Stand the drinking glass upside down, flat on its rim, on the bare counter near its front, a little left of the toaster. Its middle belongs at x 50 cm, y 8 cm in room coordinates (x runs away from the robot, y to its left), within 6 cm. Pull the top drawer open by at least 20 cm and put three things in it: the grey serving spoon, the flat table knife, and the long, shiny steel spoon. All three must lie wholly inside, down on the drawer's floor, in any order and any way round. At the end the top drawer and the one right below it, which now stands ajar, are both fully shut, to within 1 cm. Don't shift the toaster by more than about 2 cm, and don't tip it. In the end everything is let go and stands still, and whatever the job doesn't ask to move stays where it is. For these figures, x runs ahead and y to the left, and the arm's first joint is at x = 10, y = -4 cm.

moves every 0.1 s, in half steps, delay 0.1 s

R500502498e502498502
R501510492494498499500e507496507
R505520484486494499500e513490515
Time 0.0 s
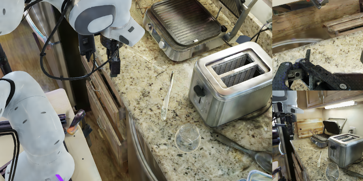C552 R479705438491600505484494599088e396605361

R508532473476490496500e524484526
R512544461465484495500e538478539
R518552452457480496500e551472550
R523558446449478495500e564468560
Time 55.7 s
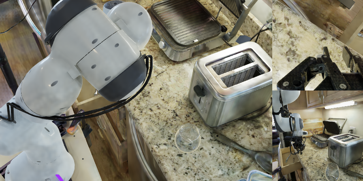C552 R486750457501600492418505557031e480613368

R579460465480528502500
R581458463480530502500
R583456460480530502500
R579458461482530502500
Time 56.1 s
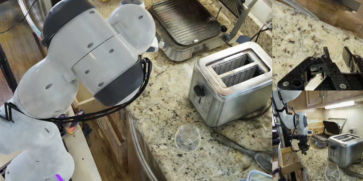C552 R497747449498599483428511569031e478612366

R578456457484530501500
R576456451484532503500e480486502
R574454449486534503500e482488500
R569452445488536505500
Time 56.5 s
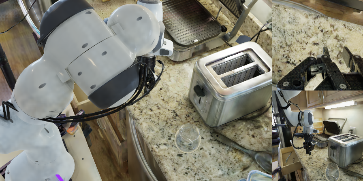C552 R507743440495597475439517578031e477612364

R565452444493538507500
R561452440495538509500
R545458460497528506500
R540456458499528506500
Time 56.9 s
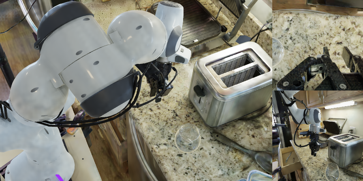C552 R517739429489595472454519586031e475611359

R536452455501528508500
R539446444501532508500
R534448457501526508500
R534448453503526508500
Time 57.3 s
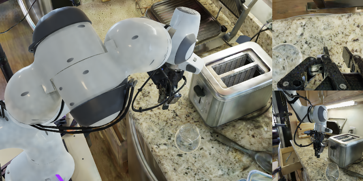C552 R523736420483595474467519592031e473611355

R534446453505526508500
R537442444505530510500
R532448455507524507500e474492482
R534446453507524509500e476494480
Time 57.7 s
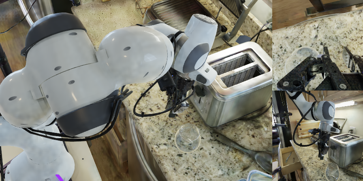C552 R528733409478595477481519596031e469611350

R534446455509524509500
R536442451511528511500
R531448465511522509500
R537450463513524509500
